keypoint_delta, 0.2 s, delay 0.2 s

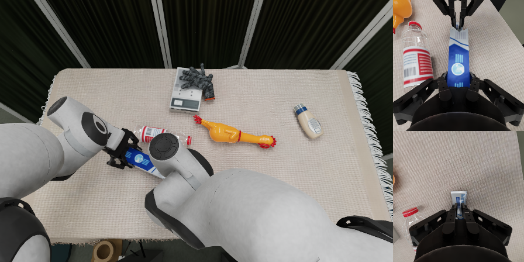R -67 805 160, 2 100 0, -39 1 -92, 12. L -227 807 222, 41 89 -18, -39 0 -92, 52. Camera 849, 0 93 38, 100 0 0

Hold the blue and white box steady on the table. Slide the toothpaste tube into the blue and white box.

R552480477495501495499500504 L497501499523497535492497462
